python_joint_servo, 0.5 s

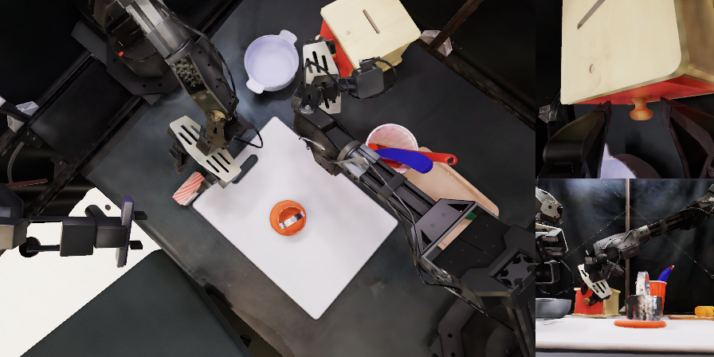R joints -7 51 -30 -66 58 157, 233 145 67, 82 28 -50, -24 -63 -74, 47. L joints -7 4 41 -43 54 -66, -155 194 57, -56 5 -83, 4 100 3, 48. Camera -106 10 705, 8 10 -99, 66 -75 -2
right.servo_j([-0.124, 0.898, -0.524, -1.157, 1.017, 2.737])
right.gripper.move(0.047)
left.servo_j([-0.119, 0.063, 0.722, -0.749, 0.936, -1.147])
left.gripper.move(0.048)

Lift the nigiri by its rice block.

left.servo_j([-0.115, 0.078, 0.729, -0.770, 0.920, -1.117])
left.gripper.move(0.049)
